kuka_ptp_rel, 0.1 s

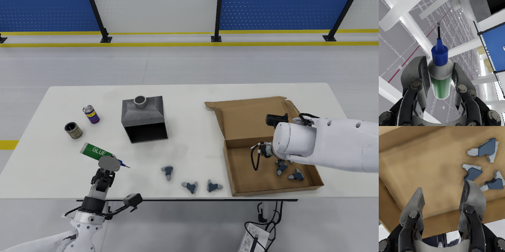R joints 21 -56 -50 -91 61 41 12, 500 -252 99, 34 -7 -94, -20 -98 0, 55. L joints 45 -22 9 -109 167 18 -70, 422 276 213, 97 -19 17, 25 52 -82, 34. Camera 145 25 774, 58 2 -81, 1 -100 -2

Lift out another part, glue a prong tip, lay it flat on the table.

R: PTP_REL {A1 -0.34, A2 1.45, A3 -0.58, A4 0.76, A5 -0.03, A6 -0.46, A7 -0.30}
R: GRIP(55.8)
L: GRIP(0.0)
